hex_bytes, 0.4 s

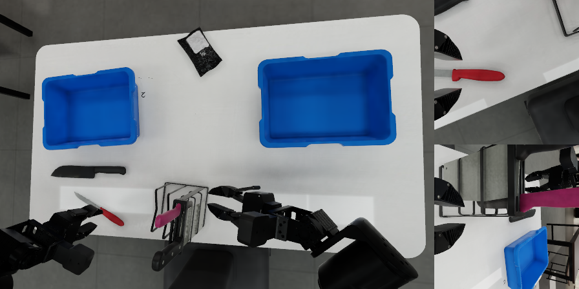R -108 567 -107, -87 49 9, 11 0 99, 23. L -487 640 -189, 0 100 0, -42 0 -91, 40. Camera 702, -18 98 4, 98 18 0

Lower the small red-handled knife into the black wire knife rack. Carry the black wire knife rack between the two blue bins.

7D48039DE7FA81F7EBD26811806A148008008008FF
